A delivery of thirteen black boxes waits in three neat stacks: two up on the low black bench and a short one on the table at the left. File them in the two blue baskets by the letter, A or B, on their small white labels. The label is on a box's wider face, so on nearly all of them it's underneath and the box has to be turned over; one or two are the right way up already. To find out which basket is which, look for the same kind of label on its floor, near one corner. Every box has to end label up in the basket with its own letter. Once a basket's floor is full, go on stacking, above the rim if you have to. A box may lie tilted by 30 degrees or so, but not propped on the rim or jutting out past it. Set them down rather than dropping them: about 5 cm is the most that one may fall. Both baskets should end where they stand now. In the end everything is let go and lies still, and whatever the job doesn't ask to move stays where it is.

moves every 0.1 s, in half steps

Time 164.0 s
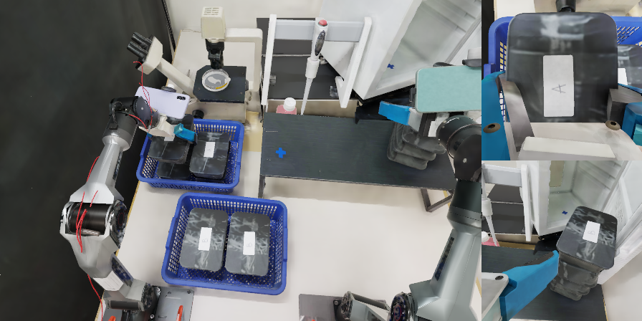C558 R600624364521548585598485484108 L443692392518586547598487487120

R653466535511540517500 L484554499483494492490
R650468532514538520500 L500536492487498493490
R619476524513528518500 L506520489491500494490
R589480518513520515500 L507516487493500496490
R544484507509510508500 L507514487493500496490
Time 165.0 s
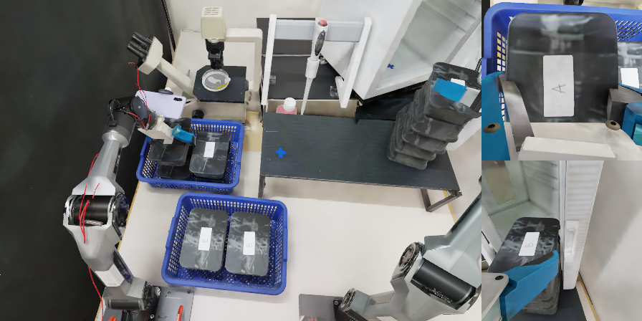C558 R628621371536546581592498461108 L442697392520588542598483489120

R497490497 L503510491
R499494499
R499494499
hold
hold
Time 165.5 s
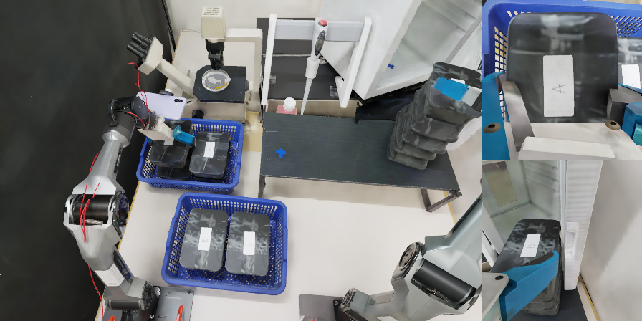C558 R628620371535545582592499461108 L442697391520589541598483489120

hold
hold
R504518510499502501518 L500510500
R509534520497502503518 L499522501
R514550534496502504509 L497532503
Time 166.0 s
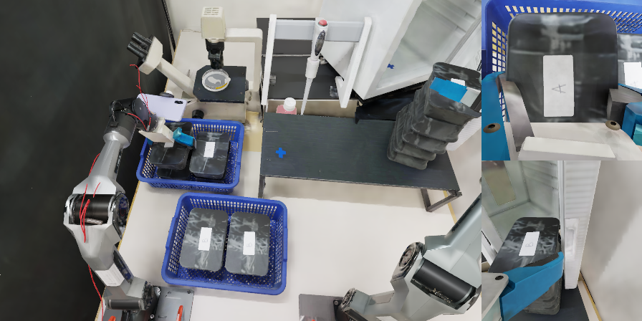C558 R628622372535546581592501460125 L442700390520589540598482490120

R522556541494502503500 L494534509
R520550542 L493528510
R519542538 L493522510
R513526524 L493510510
R509512514 L494504509
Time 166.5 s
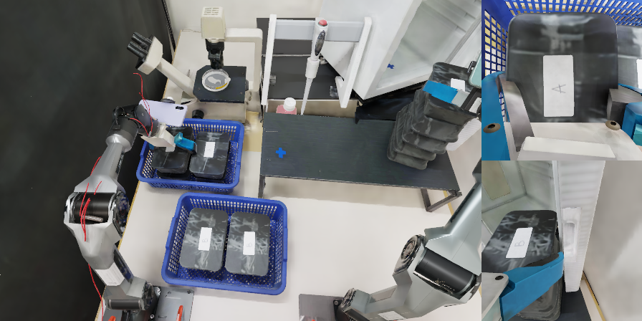C558 R631631378534549580591502460126 L442705390520589540598482490120

R504504507 L494498509
R503502506 L496498507
R503504506 L496498507
R503502506 L496498507
R503502503 L497498506
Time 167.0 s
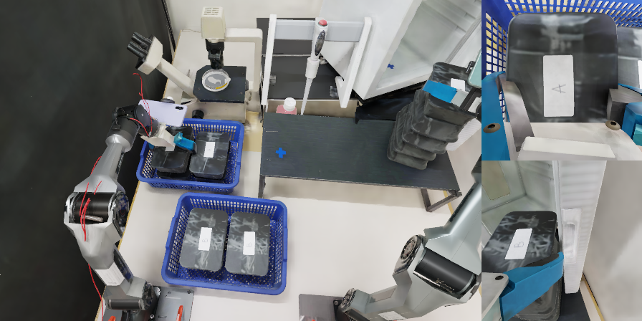C558 R631631379535549580591501459126 L441705391520589541598482490120

R501502501 L497498503
hold
hold
hold
hold
R500500500500500500475 L500498500500500500514
